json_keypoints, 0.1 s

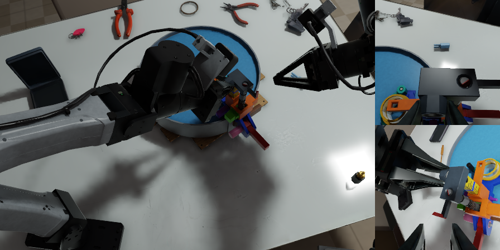R 286 -88 231, -6 89 -45, 72 -27 -64, 24. L 293 16 186, 61 -61 -51, -71 -70 0, 22. Camera -88 -1 737, 46 12 -88, 13 -99 -7
{"right": {"points": [293.5, -195.5, 284.4, 270.5, -82.4, 244.7, 302.2, -94.4, 216.7]}, "left": {"points": [220.2, 89.3, 247.1, 278.2, 1.3, 186.0, 307.7, 30.5, 186.0]}}

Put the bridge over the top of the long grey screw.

{"right": {"points": [293.6, -195.5, 284.3, 270.2, -82.3, 245.0, 302.5, -94.4, 216.5]}, "left": {"points": [219.1, 89.3, 246.0, 281.6, 6.5, 184.0, 302.1, 26.9, 184.1]}}
